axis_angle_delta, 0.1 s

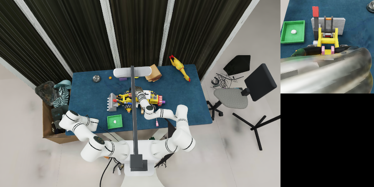R 446 57 156, -1 72 -70, 100 1 0, 24, tips -5 92 120, -20 114 148, -18 82 83, -33 77 73, -53 77 67. L 344 543 72, 72 7 -69, -6 100 3, 15, tips -5 96 132, 14 110 157, 19 77 104, 39 77 99, 54 76 80. Camera -154 7 1356, 45 -3 -89, -6 -100 0

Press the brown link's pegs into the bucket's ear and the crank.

right position: 0.0 0.0 0.0; rotation: 0.58 -0.58 0.57 0.1; gripper: 0.0; thumb: 0.0 0.0 0.0; index: 0.0 0.0 0.0
left position: 1.7 0.3 1.3; rotation: 0.29 0.22 -0.93 9.7; gripper: 0.0; thumb: 0.0 0.0 0.0; ring: 0.0 0.0 0.0
